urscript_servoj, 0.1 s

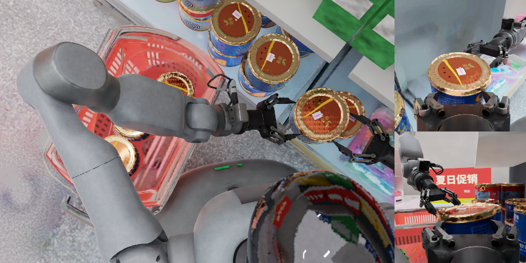R joints -121 48 56 104 51 33 -60, 247 -273 233, 63 78 -1, 78 -63 -1, 83. L joints 137 70 -65 -118 -80 -22 -7, 283 -166 226, 1 -89 -46, -100 -2 1, 81. Camera 101 113 1327, 16 -2 -99, -11 -99 0
servoj([-2.1167, 0.8326, 0.9791, 1.8198, 0.8987, 0.5798, -1.0497]) # right
rq_move(36) # right
servoj([2.3841, 1.2255, -1.1422, -2.0606, -1.4015, -0.3767, -0.1296]) # left
rq_move(40) # left

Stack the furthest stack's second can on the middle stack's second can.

servoj([-2.0508, 0.8438, 1.0376, 1.7197, 0.9495, 0.5431, -1.1807]) # right
rq_move(47) # right
servoj([2.4372, 1.3350, -1.2361, -1.9585, -1.4518, -0.3701, -0.0944]) # left
rq_move(49) # left
